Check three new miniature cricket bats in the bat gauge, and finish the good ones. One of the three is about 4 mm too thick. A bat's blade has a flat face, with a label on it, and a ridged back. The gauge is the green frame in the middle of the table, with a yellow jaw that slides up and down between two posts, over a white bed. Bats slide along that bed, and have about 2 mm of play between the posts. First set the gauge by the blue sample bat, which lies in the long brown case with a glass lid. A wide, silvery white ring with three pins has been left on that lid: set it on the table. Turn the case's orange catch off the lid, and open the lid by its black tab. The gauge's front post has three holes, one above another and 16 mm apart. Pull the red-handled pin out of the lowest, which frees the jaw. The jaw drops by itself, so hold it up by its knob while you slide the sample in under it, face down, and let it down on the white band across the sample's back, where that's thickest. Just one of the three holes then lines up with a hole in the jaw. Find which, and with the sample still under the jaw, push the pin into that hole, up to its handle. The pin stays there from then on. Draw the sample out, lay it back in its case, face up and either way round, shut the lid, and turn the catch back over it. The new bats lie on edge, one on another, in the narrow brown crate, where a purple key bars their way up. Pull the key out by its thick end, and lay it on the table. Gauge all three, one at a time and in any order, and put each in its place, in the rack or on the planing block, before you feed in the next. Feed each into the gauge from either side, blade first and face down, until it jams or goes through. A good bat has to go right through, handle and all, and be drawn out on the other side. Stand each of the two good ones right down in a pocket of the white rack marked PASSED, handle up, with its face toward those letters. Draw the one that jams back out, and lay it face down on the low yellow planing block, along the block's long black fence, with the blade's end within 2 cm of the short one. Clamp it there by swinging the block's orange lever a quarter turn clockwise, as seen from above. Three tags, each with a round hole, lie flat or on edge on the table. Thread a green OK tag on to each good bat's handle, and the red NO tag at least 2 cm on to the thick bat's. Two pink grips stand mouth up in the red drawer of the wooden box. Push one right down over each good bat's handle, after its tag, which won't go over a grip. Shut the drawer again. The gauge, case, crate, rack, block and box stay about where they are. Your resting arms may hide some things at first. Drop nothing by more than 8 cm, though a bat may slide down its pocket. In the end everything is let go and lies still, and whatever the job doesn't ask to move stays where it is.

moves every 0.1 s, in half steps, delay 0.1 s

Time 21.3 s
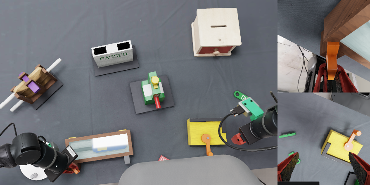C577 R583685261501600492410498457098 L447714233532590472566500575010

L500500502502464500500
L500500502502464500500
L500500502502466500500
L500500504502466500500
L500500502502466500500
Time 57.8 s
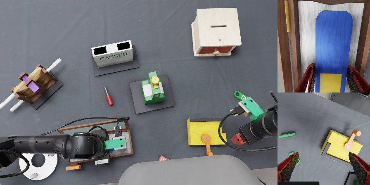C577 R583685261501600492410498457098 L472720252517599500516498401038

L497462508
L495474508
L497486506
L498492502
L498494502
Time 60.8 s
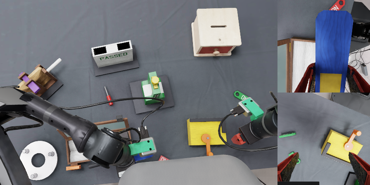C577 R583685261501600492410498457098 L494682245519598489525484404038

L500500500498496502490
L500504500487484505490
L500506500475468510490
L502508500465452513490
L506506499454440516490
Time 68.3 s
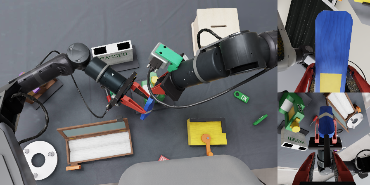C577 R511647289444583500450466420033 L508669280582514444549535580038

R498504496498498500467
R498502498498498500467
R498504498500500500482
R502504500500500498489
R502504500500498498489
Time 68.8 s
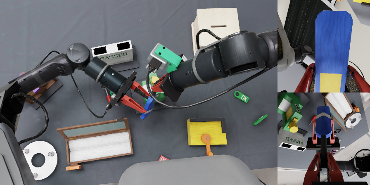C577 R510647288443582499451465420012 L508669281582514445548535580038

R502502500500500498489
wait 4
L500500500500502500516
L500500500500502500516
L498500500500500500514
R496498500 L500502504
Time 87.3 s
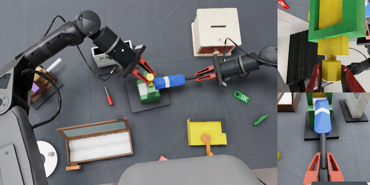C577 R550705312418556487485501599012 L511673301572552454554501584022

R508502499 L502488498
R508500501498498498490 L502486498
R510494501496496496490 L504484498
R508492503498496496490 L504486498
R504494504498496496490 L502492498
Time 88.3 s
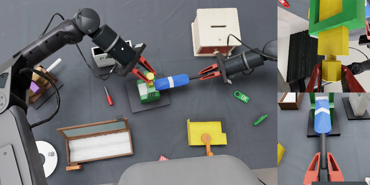C577 R554704312421558483481504598012 L511671301572552454554500584022

R500496500498496498490
R500496500
R500496502
R500496500498498498490
R502496500
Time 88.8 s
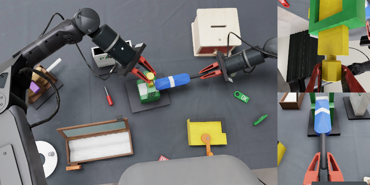C577 R554703313422559481480505598012 L511671301572552454553500584022

hold
hold
R496500498
hold
hold
hold
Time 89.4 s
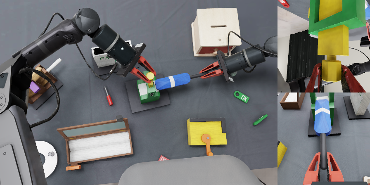C577 R554702313422559480479505598012 L511671301572552454553500585022

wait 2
R498500500
R494500499500498498490
R492500501
R490498501502498498490
R490500501
R490502499
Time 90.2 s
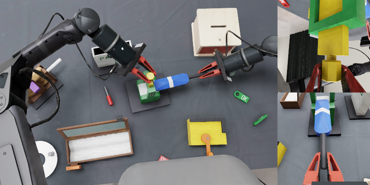C577 R553703313423561480478505598012 L511671301572552454553500585022

R490502497
R490502497
R490502497
R490502497
R490502497
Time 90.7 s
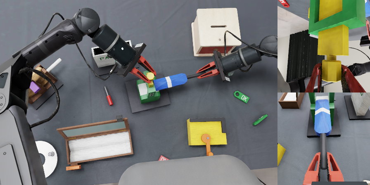C577 R551703313424561480479505598012 L511671301572552454553500585022

R492504495
R492504495
R492504495
R494502497
R494502497
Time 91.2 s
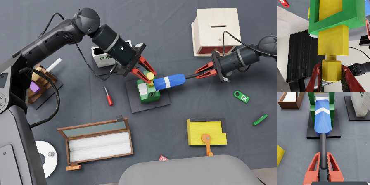C577 R550703313424561480478505598012 L511671301572552454553500585022

R492504497
R492504495
R492504495
R492504495
R492504497
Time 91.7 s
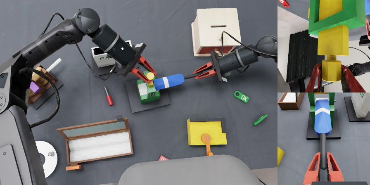C577 R549703313424561480479505598012 L511671301572552454553500585022

R492502495
R494502497
R496502498
R496504498
R498504498
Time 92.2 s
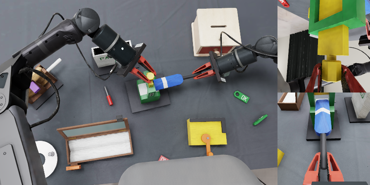C577 R548703313424561480478505598012 L511671301572552454553500585022

R498504498
hold
R490502497
R482502494
R474500494
R474500494
R476502494
R476502494
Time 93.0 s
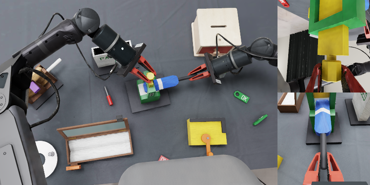C577 R544703311423561480479505598012 L511670301572552454553500585022

R484502495
R486500497498498502490
R486502495
R484502495
R486504495
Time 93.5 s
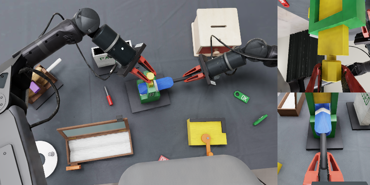C577 R539703310423560479478505597012 L511670301572552454553500585022

R488504495
R488504495
R492502497
R490502495
R490502495
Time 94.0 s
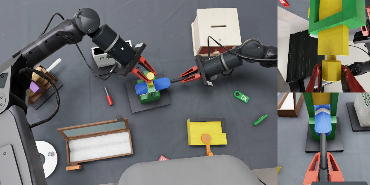C577 R537703310423560480478505597012 L511670301572552454553500585022

R490502495
R492502495
R492502495
R494502495
R496500498
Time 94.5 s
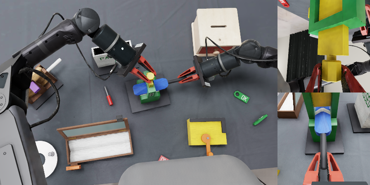C577 R535704309423560480478505597012 L511670301572552454553500585022

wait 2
L502502498
L502504498
L502506498
L500506500
L500508500
L500508500
L500510500
L500510500
L500512500
L500512500
L500514500
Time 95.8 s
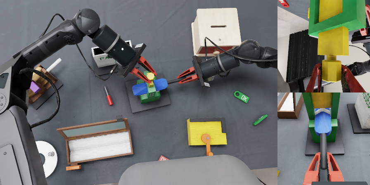C577 R535704309423560479478505597012 L511671301572552454553500585022

L500512500
L500508500
L500508500
L500506500
L500506500
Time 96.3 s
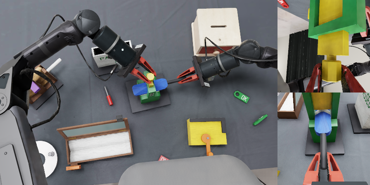C577 R535704309423560479478505597012 L511672301572552454553500585022

hold
hold
hold
hold
R500502500500500500523 L500500500500500500521
R500502500500500500523 L500500500500500500521
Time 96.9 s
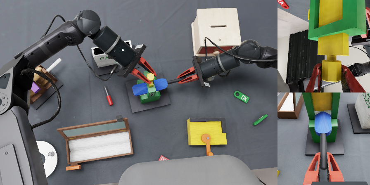C577 R535704309423560479478505597014 L512672301573551454553500585026

R500500500500500500518 L490502499500502502513
L478504502
L479504506
L486502505
L492502503
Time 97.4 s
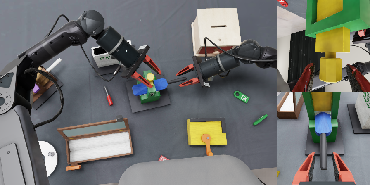C577 R534704309423560479478505597034 L513672300572551453554500584042

R508494503 L489498505
R516490503 L489492507
R520486506 L487490511
R522486506 L489488509
R519484508 L491488509
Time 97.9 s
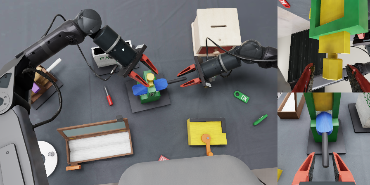C577 R536703308423560478478507597034 L511672301572551453555501584042

R515484507 L491488509
R516486505 L491488509
R514488505 L493488507
R514488505 L493490507
R512490505 L493492507
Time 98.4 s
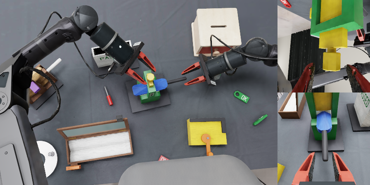C577 R539700309423560479478507597034 L509670302572551453555501584042

R512490505 L493492505
R512490505 L495492506
R510490505 L495492506
R506492505 L497490506
R504496502 L498490504
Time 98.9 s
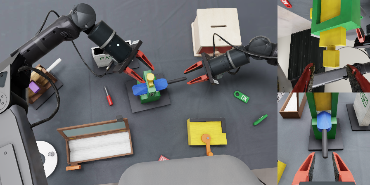C577 R541699310423560479478507597034 L508670303572551453554501584042

R504496502 L498488504
R504496502 L498490504
R504496502 L498490504
R502496502 L498490504
L498490504
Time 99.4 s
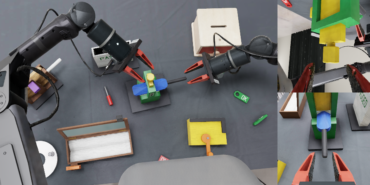C577 R541699310423560479478506597034 L508668303572551453555501584042

L498490504
L498490504
L498490504
L498490504
L498490504
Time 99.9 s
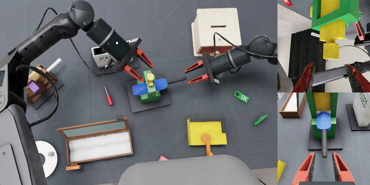C577 R541699310423560479478506597034 L507667304572551453555501584042

L498490504
L498492504
L498494504
L498496502
L500496502
L500496502
hold
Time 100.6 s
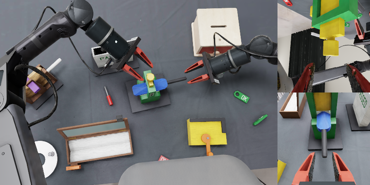C577 R541699310423560479478506597034 L507666304572551453555501584042

hold
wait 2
L503496494500500498500
L508484479497502494500
L514468455495504489500
L516454431491506487500
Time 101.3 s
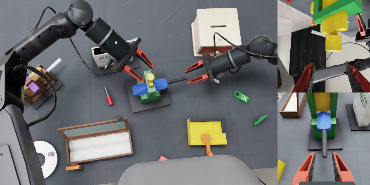C577 R541699310423560479478506597034 L508664301573548452555500583042

L514444409489508485500
L510436392487510485500
L503432378483510484500
L496432373481510486500
L488438372481510490500
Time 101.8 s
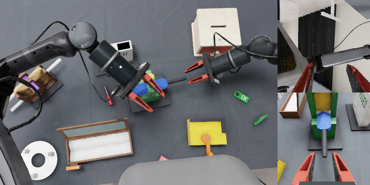C577 R541699310423560479478506597034 L513648276574532440562502578042

L485444380483510492500
L484452394484508495500
L485464420488506497500
L488480451492504499500
L494492479
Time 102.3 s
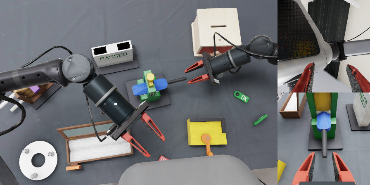C577 R541699310423560479478506597034 L510637251570519431568509572042

L499498494
hold
hold
hold
hold
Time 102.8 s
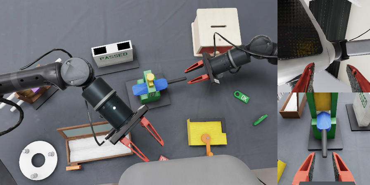C577 R541699310423560479478506597034 L510636249570518431569510572042

L502502500
L508506505500496500500
L517514508498490500500
L527522513496486498500
L533532515494484497500
L540538520492480497500
L544542520490476497500
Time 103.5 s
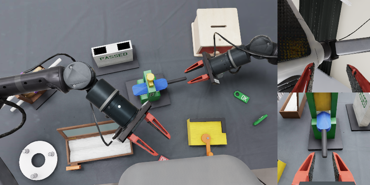C577 R541699310423560479478506597034 L515640253578517440559511580042

L550546523488472497500
L552548525488470495500
L554550527486468495500
L554550527485466493500
L552550529483464490500
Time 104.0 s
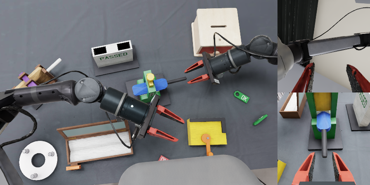C577 R541699310423560479478506597034 L527650263593510464534516593042

L547548530481462490500
L541548530479460488500
L537544530479460486500
L529544531477458486500
L521542530477458484500
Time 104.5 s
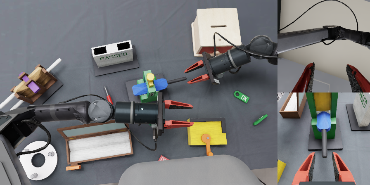C577 R541699310423560479478506597034 L537660274600498501500528596042

L512538527476458482500
L504536524476456482500
L494536520476456482500
L486536517476456480500
L477536514474456478500
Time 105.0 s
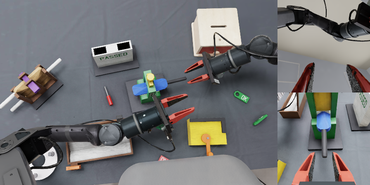C577 R541699310423560479478506597034 L536668284590487542468547582042

L469534507474458478500
L464534503476460480500
L460534498478460480500
L456534494478462480500
L455532488478464480500
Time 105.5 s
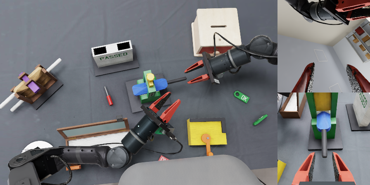C577 R541699310423560479478506597034 L525675289564484575451568555042

L455530486482468482500
L459530482483472484500
L463528483485474487500
L468522481487478487500
L476518482489482489500
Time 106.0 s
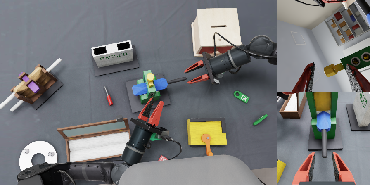C577 R541699310423560479478506597034 L513681287539488592449580532042

L483514486491488491500
L495508489494494495500
L501502492
L503500494
L504500496
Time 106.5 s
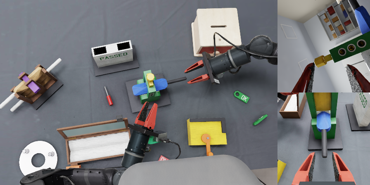C577 R541699310423560479478506597034 L509683285531491595451584524042

L504502496
L504502496
hold
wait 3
L502496500
L508488505506504501500
